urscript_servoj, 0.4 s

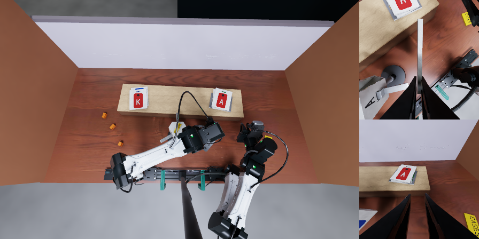R joints -31 28 24 -20 -26 -12, 247 -314 206, 93 -5 -37, -5 -100 1, 27. L joints -64 95 92 -62 -7 -24, 175 -99 222, 28 -33 -90, -66 -75 7, 7. Camera 23 32 896, 34 -1 -94, 1 -100 1
servoj([-0.5359, 0.4954, 0.4240, -0.3521, -0.4559, -0.2072]) # right
rq_move(184) # right
servoj([-1.1090, 1.6518, 1.6025, -1.0878, -0.1167, -0.4229]) # left
rq_move(238) # left

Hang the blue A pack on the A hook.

rq_move(183) # right
servoj([-1.2080, 1.6804, 1.5615, -1.2090, -0.1856, -0.7097]) # left
rq_move(255) # left
